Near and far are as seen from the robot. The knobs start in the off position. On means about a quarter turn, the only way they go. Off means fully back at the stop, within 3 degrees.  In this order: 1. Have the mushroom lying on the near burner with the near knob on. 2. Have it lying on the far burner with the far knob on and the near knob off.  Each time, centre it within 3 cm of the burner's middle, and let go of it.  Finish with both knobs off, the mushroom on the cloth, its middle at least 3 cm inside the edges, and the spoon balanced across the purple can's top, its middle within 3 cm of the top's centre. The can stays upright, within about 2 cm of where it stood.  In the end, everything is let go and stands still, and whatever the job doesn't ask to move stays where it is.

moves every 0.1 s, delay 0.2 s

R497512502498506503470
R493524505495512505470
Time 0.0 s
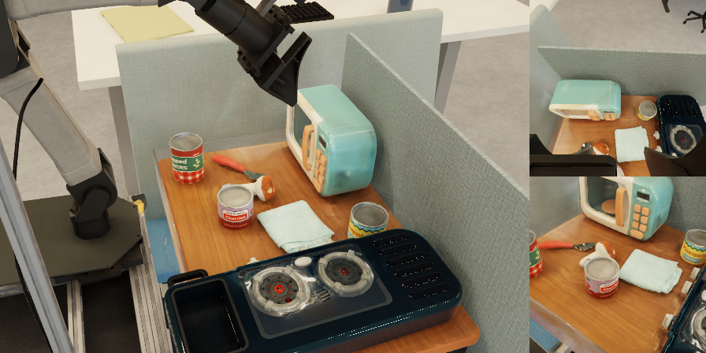C538 R509606445570567525534499406074

R484549512491518511483
R477573515487523516500
R470594515484526522500
R467602512481528524500
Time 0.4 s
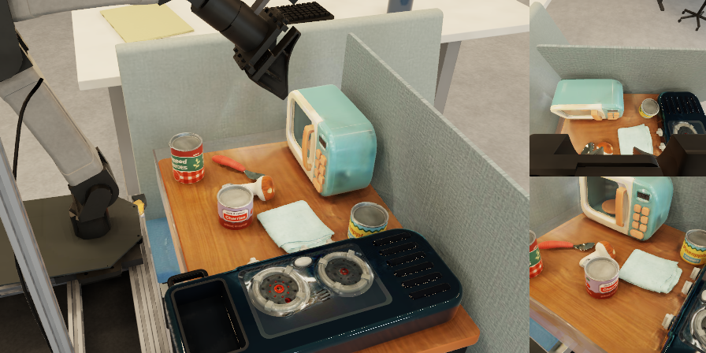C538 R505612451569570517528497404046

R463597509480528522500
R460590506480527520500
R464574502483523517500
R468560499485520514500
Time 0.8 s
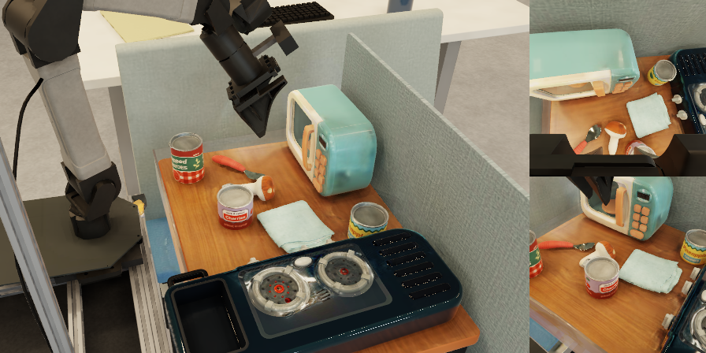C538 R496640461552585492511484402045

R478538496489514509500
R485522497492509505500
R492509497495506502500
R496505496496504502500
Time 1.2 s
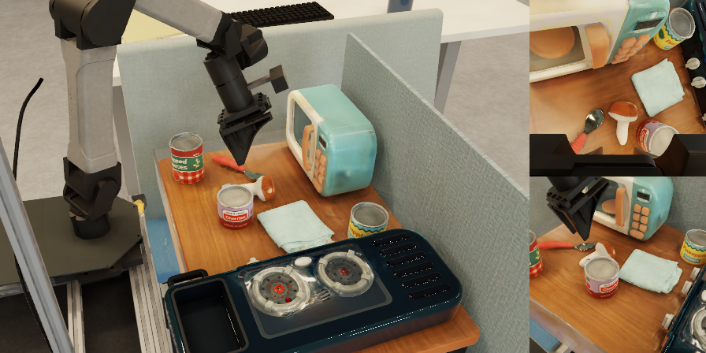C538 R489655463540589477500475403045

R495506494495503502500
R494508492494502503500
R493508491494501503500
R493508491493501503500
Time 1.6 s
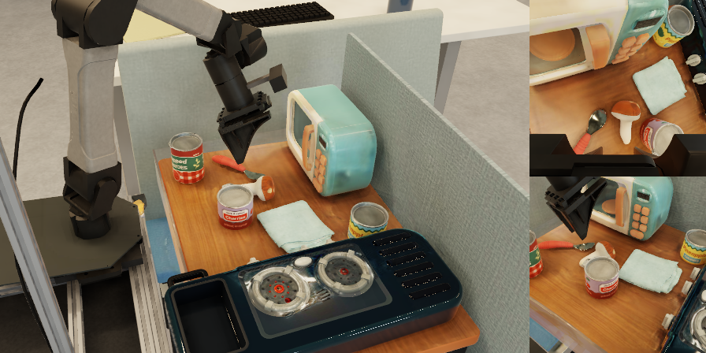C538 R489654464541588478497477403045

R494507492494501503500
R495505494496501502500
R498502497
hold
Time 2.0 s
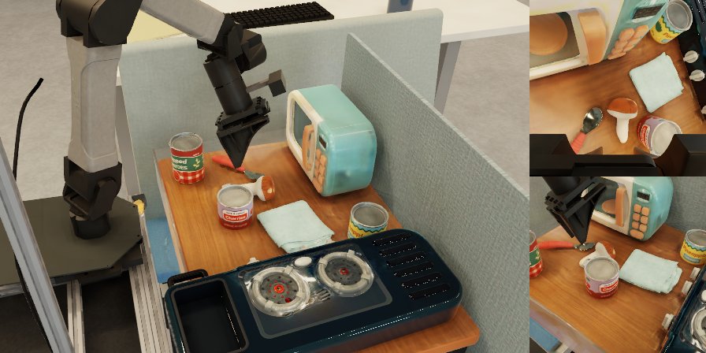C538 R488656462538588472497472404045

hold
hold
R508507501505499495500
R516514502510498491500
R516523496510499491500
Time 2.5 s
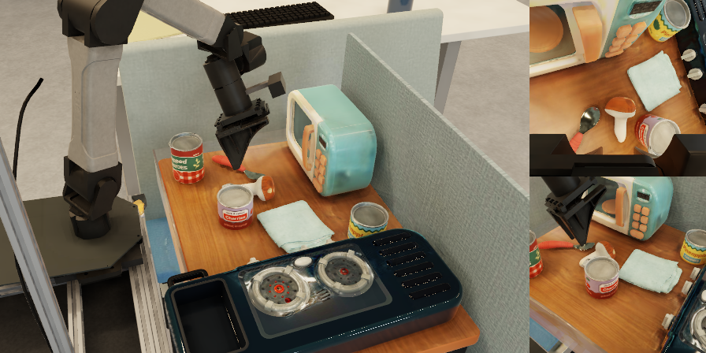C538 R488656462539588472496471404045

R515523492508499492500
R518519494507499493500
R518516497507498494500
R516514498505498496500
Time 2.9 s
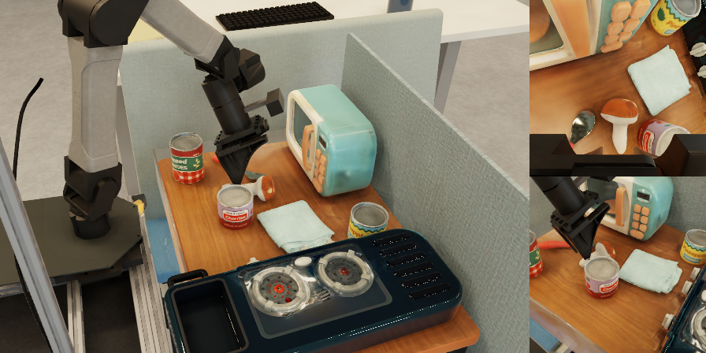C538 R489665458541587475495474404045

R512514496503499498500
R507511497
R503510497
R501508496
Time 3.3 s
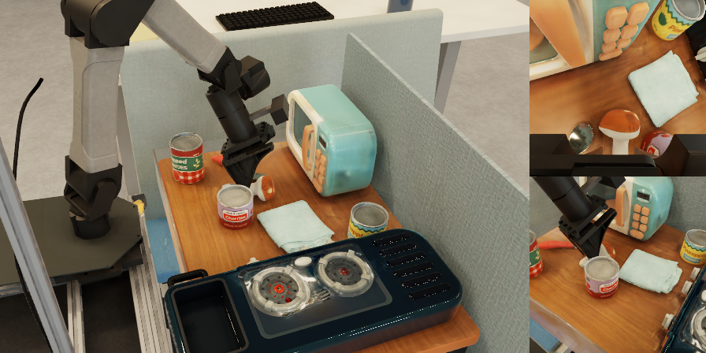C538 R493668458545586477494478403045

R500507496
R500507496
R499507495
R499506496
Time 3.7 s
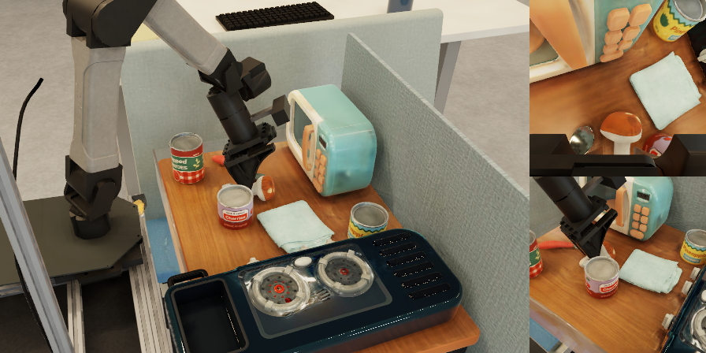C538 R493668458545586478494478403045

R499504499
R500502502
R500502502
R500502502
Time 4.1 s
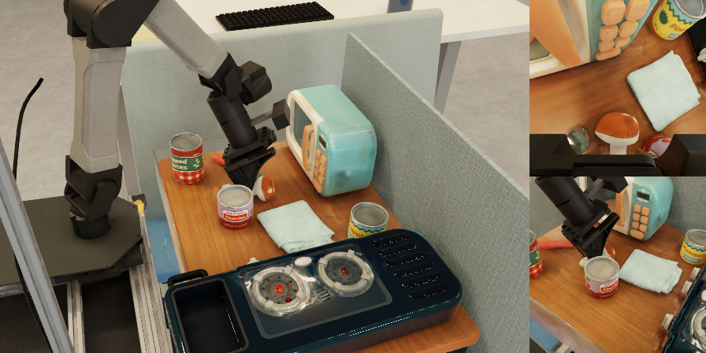C538 R493669456545586477495477403045

R500502502502500500466
R499502502502501500466
R499501501501501500480
R499499500500501500493
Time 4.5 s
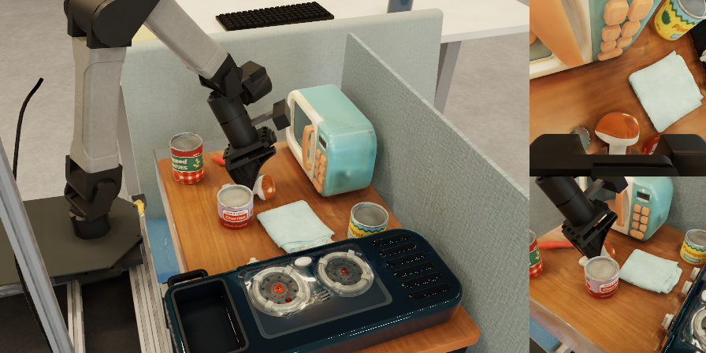C538 R493670457545587479496478402019

R499499500500500500493
R499499500500500500493
R492487493498508503490
R484475486495516505490
R486451484495525504490
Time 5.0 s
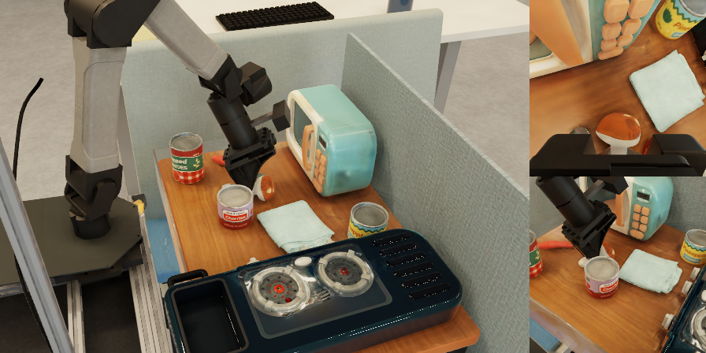C538 R492670457544587478495478402019

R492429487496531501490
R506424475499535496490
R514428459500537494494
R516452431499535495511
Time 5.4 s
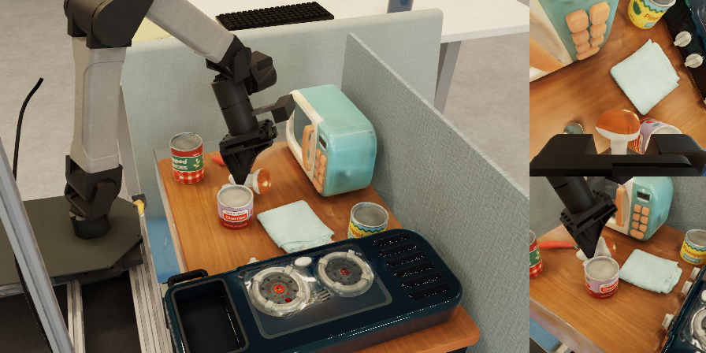C538 R492657456534589468472477407000

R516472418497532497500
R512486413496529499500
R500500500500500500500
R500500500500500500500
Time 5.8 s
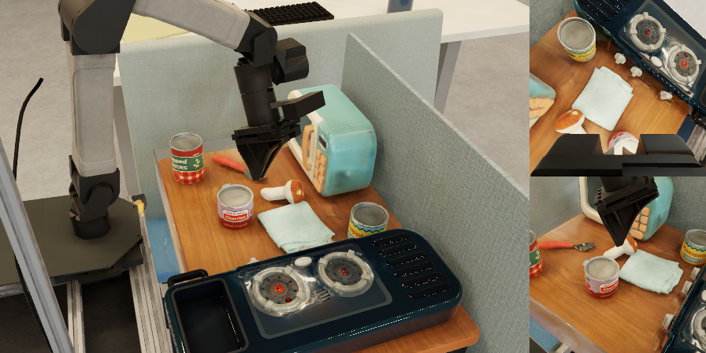C538 R500648434521589459437480425011

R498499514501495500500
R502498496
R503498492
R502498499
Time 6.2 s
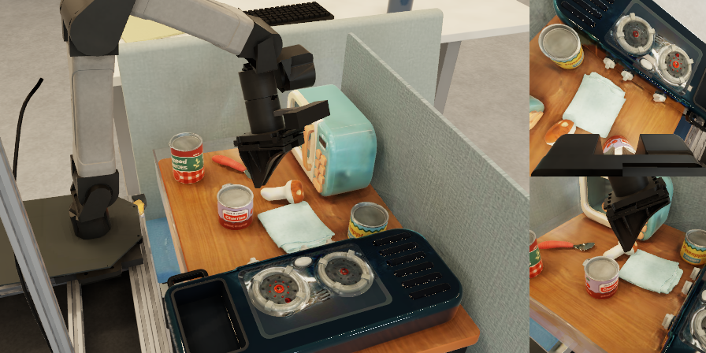C538 R499648434521589459437480425011

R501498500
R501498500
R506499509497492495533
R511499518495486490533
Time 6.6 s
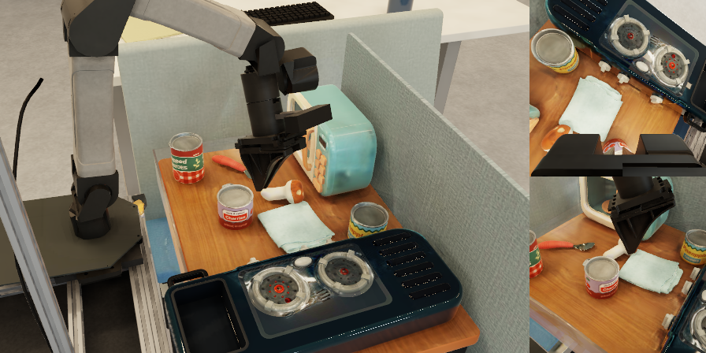C538 R499648433520589459437480425011

R513504533491475485521
R511507543488467482500
R509508546486463481500
R510506546487463480500
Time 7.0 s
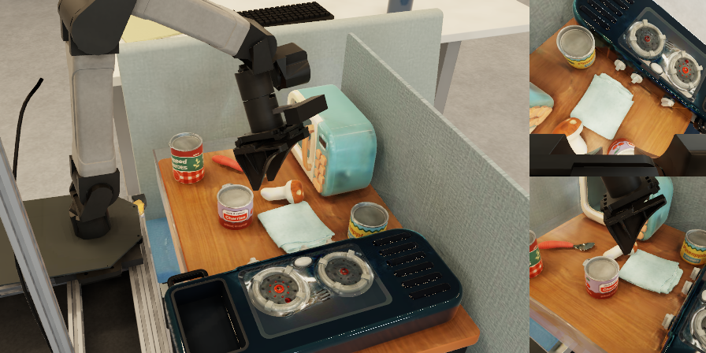C538 R499652442535585460452480415045

R510502538489469482500
R509501531491474484500
R508499519493483488500
R504500509494488492500
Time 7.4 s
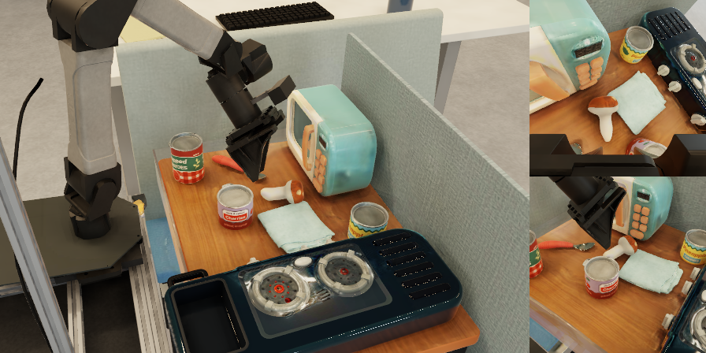C538 R498657456558575469483475405045

R504498503495494494500
R503497500496496496500
R503497499497498496500
R502497499497498497500
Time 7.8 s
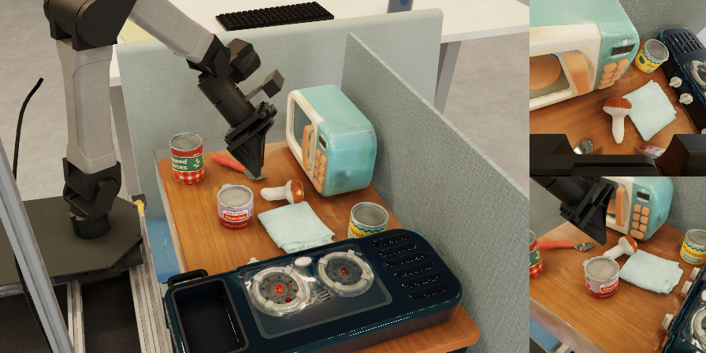C538 R499657458564572473490473404045

R501498498497499497500
R500498498497499498500
R500498498498499498500
hold
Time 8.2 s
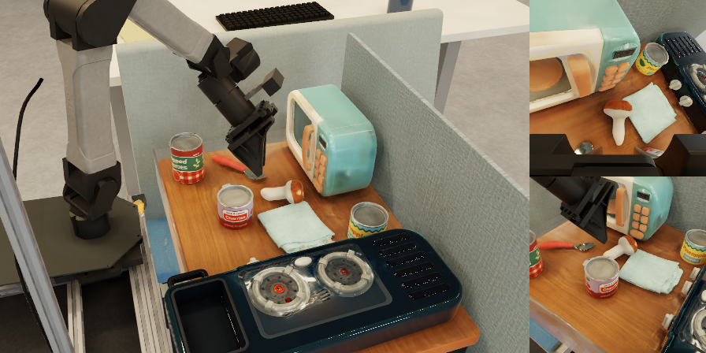C538 R499657458565570472490472405045

hold
R500498500
R500498501
R500498501
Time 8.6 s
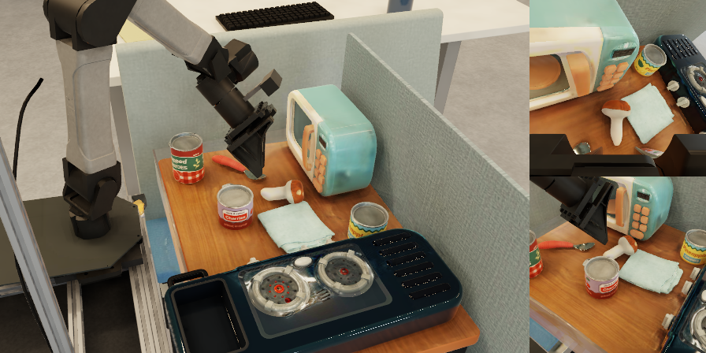C538 R499657458566569471490470405045

R500498501
R500498501
R500498501
R500498501
R500498501
R500498501
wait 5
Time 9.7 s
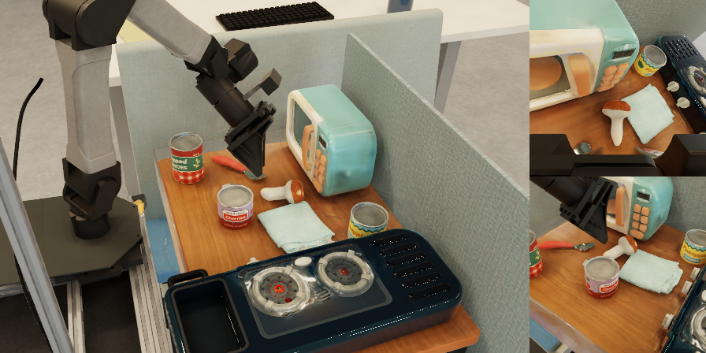C538 R499657458567569472490471405045

hold
R509508502509499502500
R518515503518499503500
R521523498519499504500
R523526494517500504500
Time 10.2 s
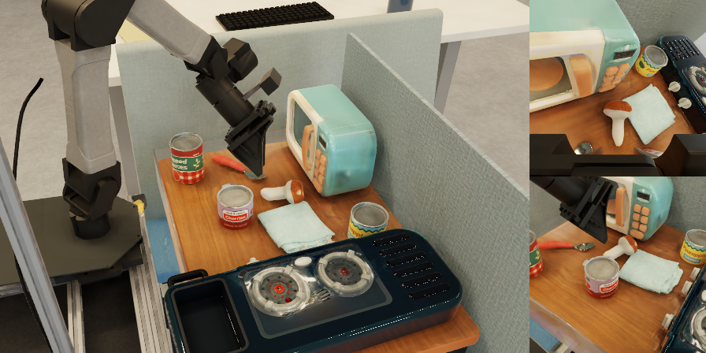C538 R500658458566571476491476403045

R519526498511498503500
R517526501507497503500
R513526500503497503500
R509527496501498504500
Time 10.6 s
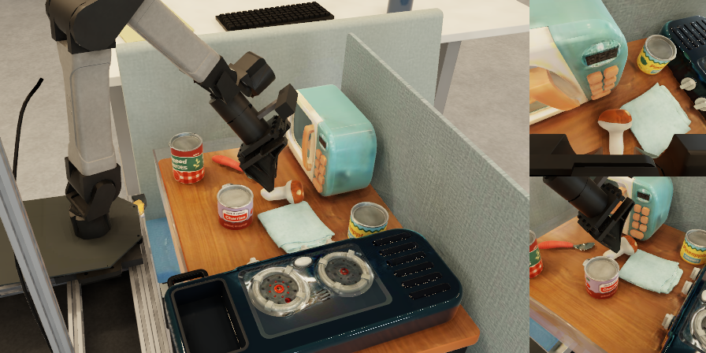C538 R506663455565575484488488401045

R505521496500499504500
R502516497500499504500
R500513497499499503500
R500513497499499503500
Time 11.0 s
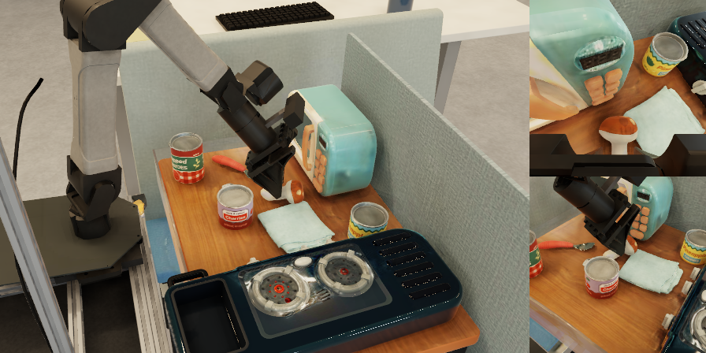C538 R509667455564575485489489401045

R499513497499500504500
R499514496499500504500
R498512496499500504500
R500506498
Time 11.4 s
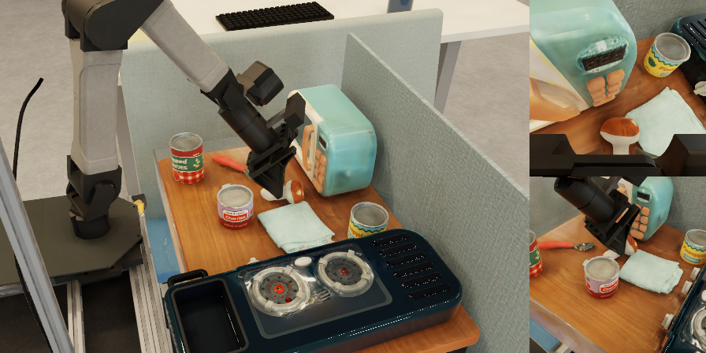C538 R509668455564576485490489401045

R500502500
hold
hold
R501500501500500500467
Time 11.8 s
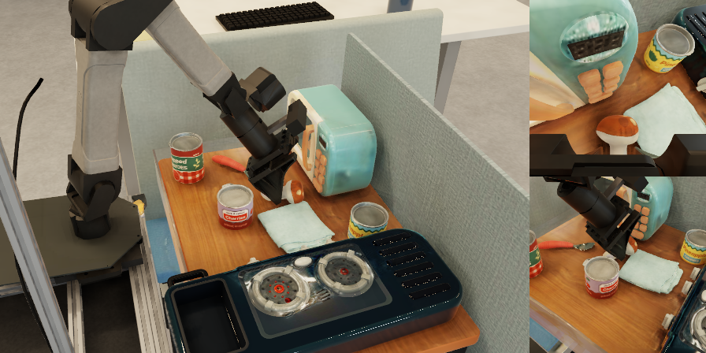C538 R508670454562577484490488401045

R501500501500500500467
R501500500500500500480
R501499500500500500492
R501499500500500500492
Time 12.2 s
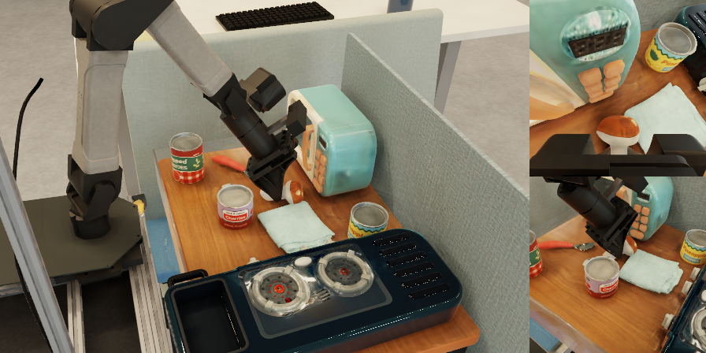C538 R508670454562577485490488401020

R501499500500500500492
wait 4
R493489493498507502490
R485479486496515505490
R484456484496524504490
R486435483495531501490
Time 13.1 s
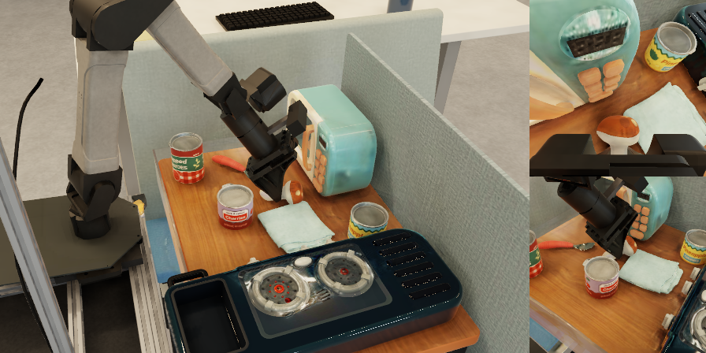C538 R507670454559579482488487402020

R494425473497535496490
R498425461499537493490
R495451437499536495490
R494472418498534497490
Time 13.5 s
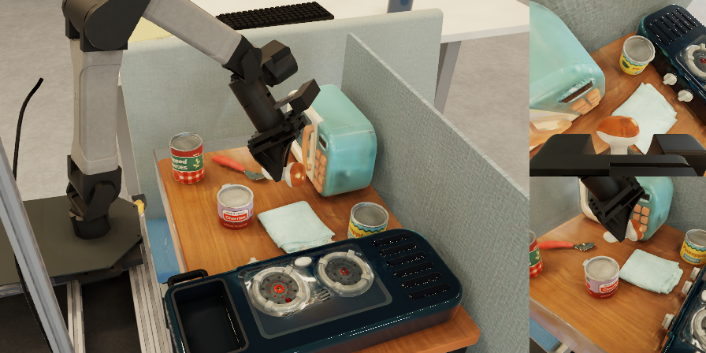C538 R509651451553579468460489409020

R489488409497533499490
R486495411496530500490
R482498415496529501490
R483498417496528501490
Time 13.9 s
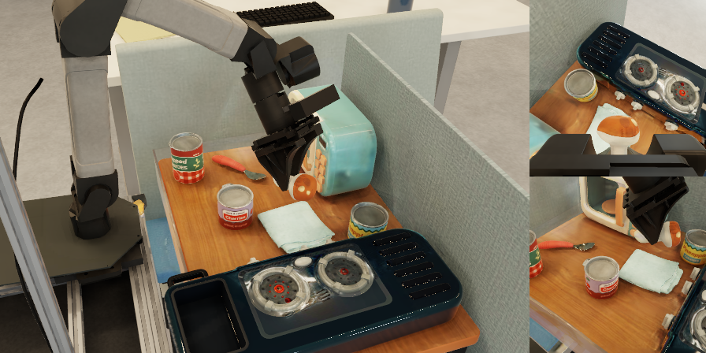C538 R511646425538579451430490430020

R486497420496527500490
R489497424497526499490
R494505442497520498490
R500513458496514498490
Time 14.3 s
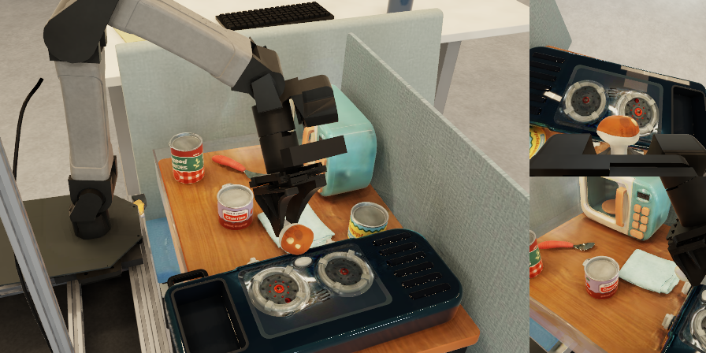C538 R508647398519579441411489456020

R505517480496506497490
R505518493496501497490
R500515499497500499490
R496514500497500501490
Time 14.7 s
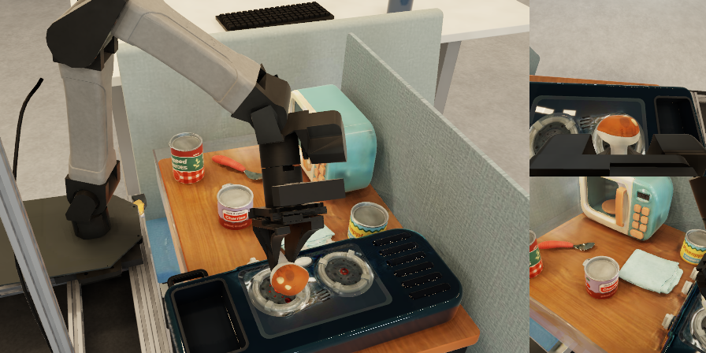C538 R507651388513578439406490467020

R496510500497500501490
R496506500497500501490
R496503500497500501490
R497502499497500500490
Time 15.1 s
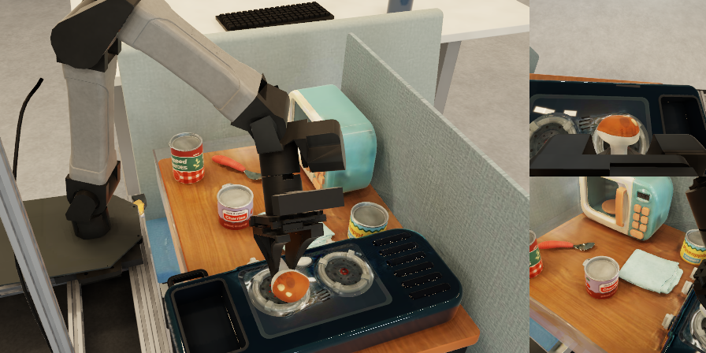C538 R507654388513579439406490467020

R497502499497500500490
R497503500497500501490
R496501500497500501490
R497500499
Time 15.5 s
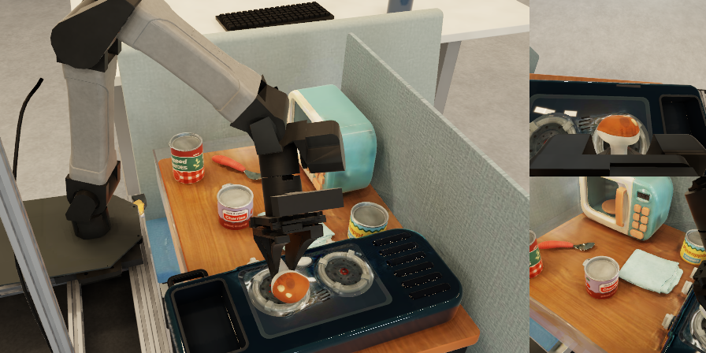C538 R507655388513578439406489467020

hold
hold
R501499501
hold
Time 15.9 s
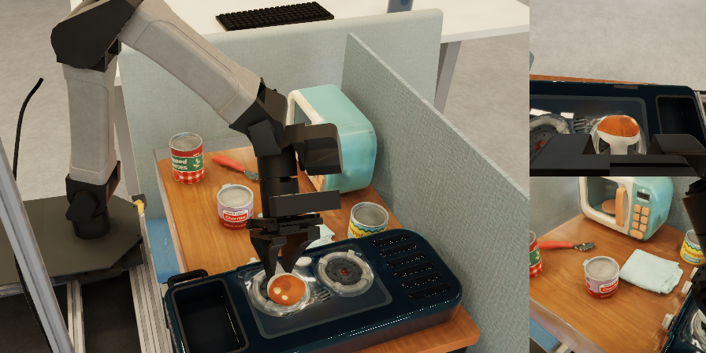C538 R506655387511577437406487468020

hold
hold
R501500501500500499524
R500500501500500499524
R501499500500500499518
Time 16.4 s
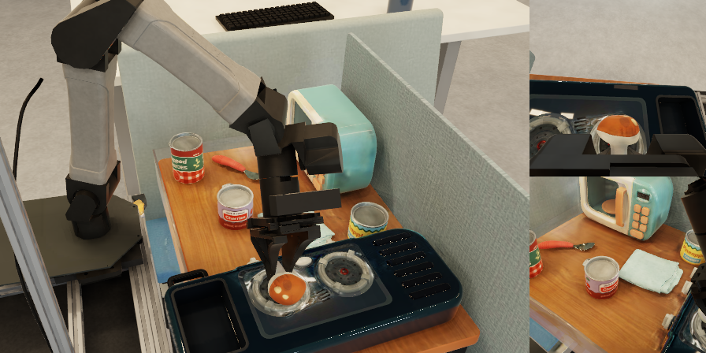C538 R506655387512577437406488467023

R502499502
R503499502
R502499502
R502499502
